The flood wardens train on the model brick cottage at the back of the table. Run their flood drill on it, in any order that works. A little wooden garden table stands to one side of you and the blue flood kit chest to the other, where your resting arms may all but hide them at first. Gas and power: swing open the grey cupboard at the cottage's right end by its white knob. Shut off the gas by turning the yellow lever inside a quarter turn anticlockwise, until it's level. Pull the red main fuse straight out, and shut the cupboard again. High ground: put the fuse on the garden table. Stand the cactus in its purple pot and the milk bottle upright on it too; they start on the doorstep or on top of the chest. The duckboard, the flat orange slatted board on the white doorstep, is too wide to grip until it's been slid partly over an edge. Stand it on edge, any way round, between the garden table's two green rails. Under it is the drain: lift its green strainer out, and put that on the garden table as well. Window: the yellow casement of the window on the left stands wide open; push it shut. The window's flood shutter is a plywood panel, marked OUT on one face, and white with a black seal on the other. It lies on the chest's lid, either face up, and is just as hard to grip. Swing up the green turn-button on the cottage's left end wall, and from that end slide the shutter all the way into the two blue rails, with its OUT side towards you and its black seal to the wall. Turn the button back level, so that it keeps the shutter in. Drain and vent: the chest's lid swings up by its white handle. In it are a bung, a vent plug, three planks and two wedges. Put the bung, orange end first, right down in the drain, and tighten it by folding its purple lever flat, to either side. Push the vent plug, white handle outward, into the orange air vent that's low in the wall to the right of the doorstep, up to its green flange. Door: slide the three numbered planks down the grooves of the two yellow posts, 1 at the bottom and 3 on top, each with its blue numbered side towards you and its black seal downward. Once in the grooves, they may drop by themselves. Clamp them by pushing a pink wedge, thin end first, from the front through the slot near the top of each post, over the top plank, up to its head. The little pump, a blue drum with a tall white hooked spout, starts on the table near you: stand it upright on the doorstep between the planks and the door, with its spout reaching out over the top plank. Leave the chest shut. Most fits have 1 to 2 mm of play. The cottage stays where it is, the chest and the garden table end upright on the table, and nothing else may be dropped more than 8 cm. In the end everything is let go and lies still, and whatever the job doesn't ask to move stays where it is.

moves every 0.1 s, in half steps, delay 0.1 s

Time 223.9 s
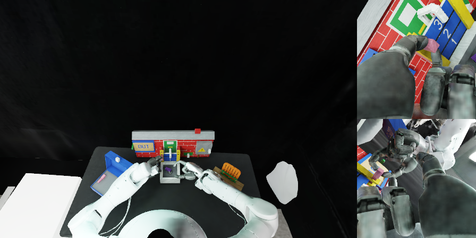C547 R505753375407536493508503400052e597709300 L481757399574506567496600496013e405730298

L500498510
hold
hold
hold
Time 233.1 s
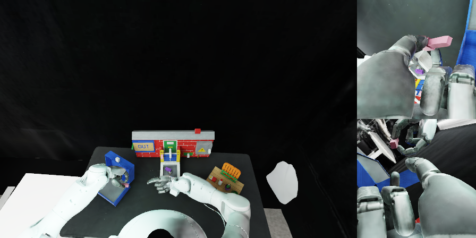C547 R463758358411464471539408494020e572723310 L436752351513594470509529595014e373705273

R438504474439492514500 L534488500498524523490e510484558
R438506474439492514500 L505492503502504504490
R464502485467496509500e466500510
R491500496494498501500e492486514
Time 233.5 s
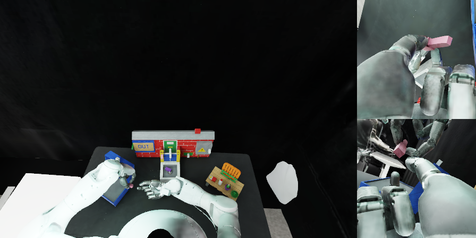C547 R451759352416447484546417531020e562727311 L440750351500595469516531594014e376706282

hold
hold
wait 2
R482488497502500504500
R462478495505498506500
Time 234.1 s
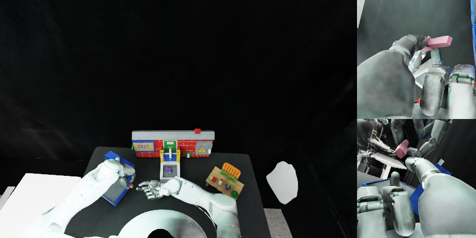C547 R450758353417447484547417530021e560725312 L440750351500595469515531594014e376706282

R465478495
R473482496e485478519
R478486497e488474521
R479486495
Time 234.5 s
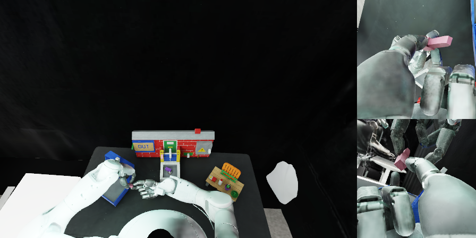C547 R443754352418446482548417529021e557724315 L440750351500595469515531594014e376706282

R488492496
R498498499
hold
hold
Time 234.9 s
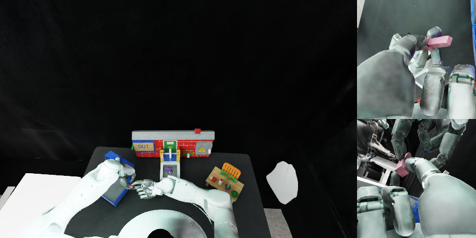C547 R442753351418446482548417529021e556723316 L440750351500595469515531594014e376706282

R500500500499500502484
R500500500499500502484
hold
hold
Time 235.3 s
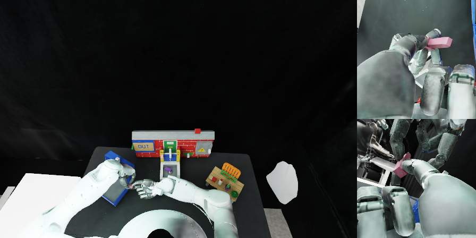C547 R442753351418445482548418530011e556723315 L440750351500595468516531594014e376706282

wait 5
L500500500499500502518
L500500500499500502518
L500500500500500500512
hold
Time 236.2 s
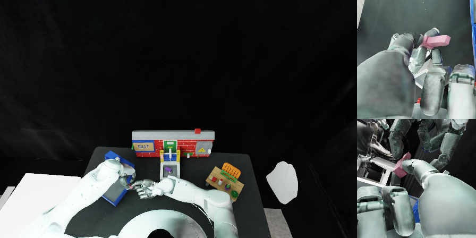C547 R442753351418446482548418530011e556723315 L440750351499595469515531594027e376706282

hold
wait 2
L500478507
L501454516
L501446520
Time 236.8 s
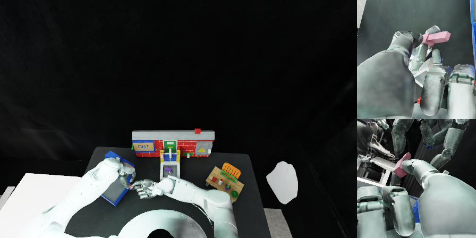C547 R442753351418446482548418530011e556723315 L440745353500595468516532594027e376704284

L498444520
L498468510
L498492503
hold
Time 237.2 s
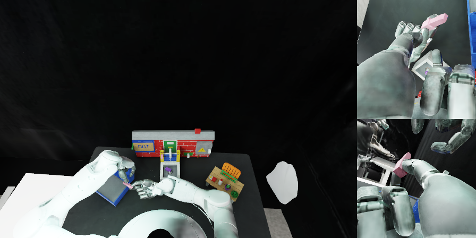C547 R442753351418446482548418530011e558723314 L440738355500595468515531594027e376698288

hold
R551498514481518506491 L541490536509500484510
R601498527464536514491 L582478572520498468510
R617504543459540517491 L596470579524492463505
R610502552458538522491 L594468578522488462500e532520542
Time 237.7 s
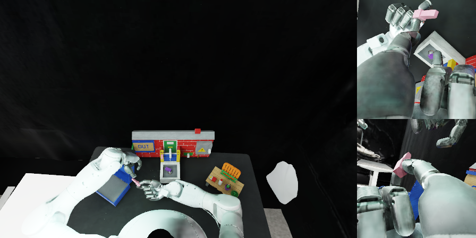C547 R459753357423437513563431535011e570725309 L454734367519596480517516597036e380702293

R605504556458538522491e561504462 L581462579520476458500e528520529
R602506559458540522491e551500465 L567454579519466455500
R601508558456538521491 L531460568518460454500
R599510557455538522491 L498464562515454454500
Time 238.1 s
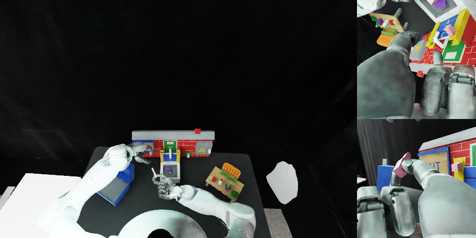C547 R481753370445437555584456533011e582727300 L468725384553585504495498600036e384708296

R598514562457536523491 L456480552513450458500
R597516563457534523491 L427492542513450460500
R591516569457532526491 L398512527514448466500
R587516575459530527491 L383528513513448468500
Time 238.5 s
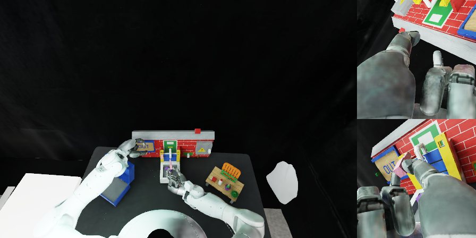C547 R503756385476454585597483518011e588727295 L453722394568563537456495589036e381712287

R546508542480516515491 L382542498512454472500
R509500509 L387550484514458476500
R498500499 L391558470515460479500
L395562461515462481500
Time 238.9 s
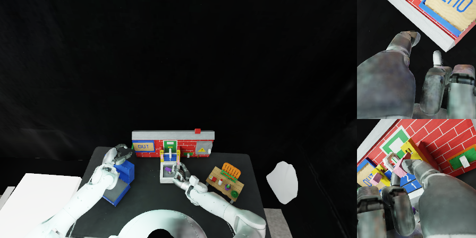C547 R509757390485460591599491512011e588728294 L427732392562543566427498569036e376712271

L402566448517464483500
L409568439520466482500
L452540464511482491500e519538452
L491512491e515526479
